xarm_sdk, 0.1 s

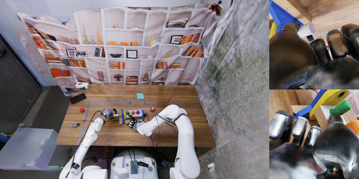R 543 51 99, 90 42 -12, 12 2 99, 27, tips 43 -149 238, 44 -186 237, 36 -146 143, 59 -145 137, 72 -151 119. L 560 179 97, 7 -46 -88, 99 16 -1, 19, tips -41 159 222, -42 192 222, -21 159 126, 2 160 127, 18 171 111. Camera -65 37 1289, 62 -3 -78, -2 -100 2
right.set_servo_cartesian([543.2, 50.8, 99.4, 96.6, -1.7, 115.1])
right.set_gripper_position(245)
right.move_thumb(43.0, -148.6, 237.8)
right.move_index(44.2, -185.5, 237.2)
right.move_middle(36.0, -145.8, 142.9)
right.move_ring(59.4, -145.4, 137.5)
right.move_little(71.8, -151.1, 118.6)
left.set_servo_cartesian([559.9, 179.4, 97.4, -179.5, 27.9, 99.5])
left.set_gripper_position(168)
left.move_thumb(-40.9, 159.4, 221.7)
left.move_index(-42.5, 192.4, 221.8)
left.move_middle(-20.7, 159.5, 126.4)
left.move_ring(1.8, 160.0, 126.6)
left.move_little(18.1, 171.4, 111.1)

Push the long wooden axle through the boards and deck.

right.set_servo_cartesian([543.3, 50.8, 99.5, 96.6, -1.7, 115.1])
right.set_gripper_position(0)
right.move_thumb(43.1, -148.5, 237.8)
right.move_index(44.2, -185.4, 237.1)
right.move_middle(35.9, -145.9, 142.7)
left.set_servo_cartesian([559.4, 170.0, 96.4, -179.4, 27.9, 99.5])
left.set_gripper_position(0)
left.move_thumb(-41.2, 158.9, 222.0)
left.move_index(-42.3, 191.9, 221.7)
